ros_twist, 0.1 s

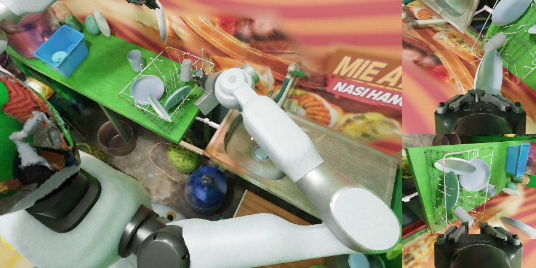R 494 19 612, 41 67 -62, 0 68 73, 21. L 653 266 708, 54 -34 -77, -38 72 -58, 5. Camera 28 -276 1224, 41 24 -88, 49 -87 0

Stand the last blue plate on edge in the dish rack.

right_twist: {linear: {x: 0.000, y: 0.000, z: 0.000}, angular: {x: 0.00, y: 0.00, z: 0.00}}
right_gripper: {position: 0.022}
left_twist: {linear: {x: 0.017, y: -0.010, z: -0.073}, angular: {x: -0.14, y: 0.12, z: 0.07}}
left_gripper: {position: 0.000}
